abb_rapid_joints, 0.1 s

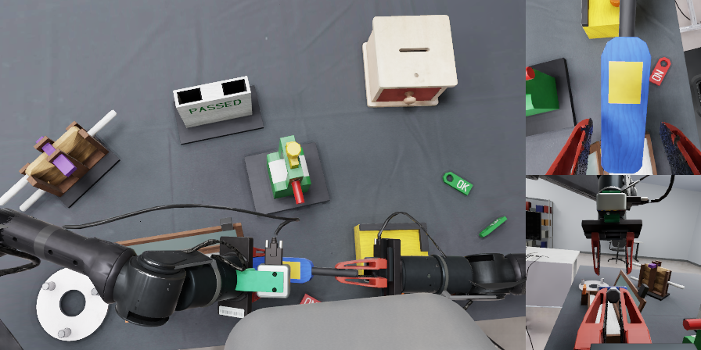R joints -12 119 -39 133 -14 -13, 202 -62 213, 13 98 13, 98 -14 11, 12. L joints -34 141 -23 25 64 -21, 220 62 206, 2 -55 -83, -98 14 -11, 47. Camera 211 64 921, 22 -3 -98, -12 -99 0
T_ROB_R: MoveAbsJ [-12.4,118.8,-38.5,133.3,-14.5,-13.3], vmax, fine, tool0;
T_ROB_R: g_MoveTo 11.8;
T_ROB_L: MoveAbsJ [-33.8,141.1,-23.3,25.5,64.5,-20.7], vmax, fine, tool0;
T_ROB_L: g_MoveTo 46.8;

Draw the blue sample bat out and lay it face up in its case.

T_ROB_R: g_MoveTo 0.0;
T_ROB_L: MoveAbsJ [-33.0,142.1,-23.6,26.4,65.7,-21.7], vmax, fine, tool0;
T_ROB_L: g_MoveTo 51.8;
